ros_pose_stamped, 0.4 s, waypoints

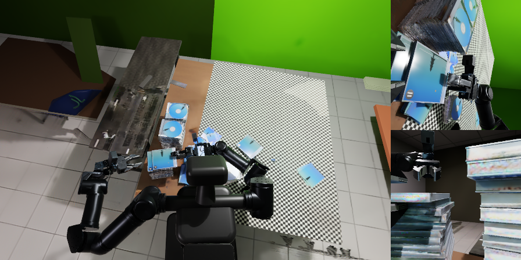R 333 165 165, -12 99 -1, 0 -1 -100, 28. L 285 358 219, 37 -83 -41, -91 -41 0, 39. Camera -170 34 1365, 49 0 -87, -2 -100 -1
right_pose: {position: {x: 0.3333, y: 0.1650, z: 0.1652}, orientation: {x: -0.708, y: -0.046, z: 0.043, w: 0.703}}
right_gripper: {position: 0.0283}
left_pose: {position: {x: 0.2853, y: 0.3584, z: 0.2190}, orientation: {x: 0.703, y: -0.459, z: 0.457, w: 0.295}}
left_gripper: {position: 0.0392}

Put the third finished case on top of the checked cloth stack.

right_pose: {position: {x: 0.3347, y: 0.1582, z: 0.1643}, orientation: {x: -0.707, y: -0.045, z: 0.043, w: 0.705}}
right_gripper: {position: 0.0111}
left_pose: {position: {x: 0.2857, y: 0.3581, z: 0.2185}, orientation: {x: 0.702, y: -0.460, z: 0.454, w: 0.299}}
left_gripper: {position: 0.0396}
